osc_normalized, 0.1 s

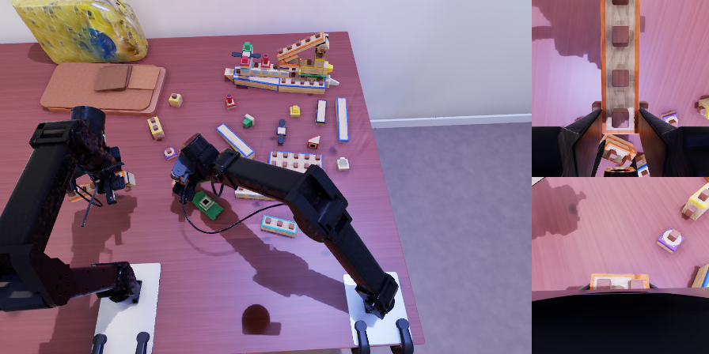R 305 212 47, 19 66 -73, 96 -28 0, 63. L 249 336 151, 18 6 -98, 93 31 19, 31. Camera -110 -43 851, 47 2 -88, 4 -100 0

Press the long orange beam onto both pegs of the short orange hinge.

[0.012, 0.026, -0.021, 0.004, 0.000, -0.008, 0.48, -0.013, 0.011, 0.008, -0.008, -0.009, -0.015, 1.00]
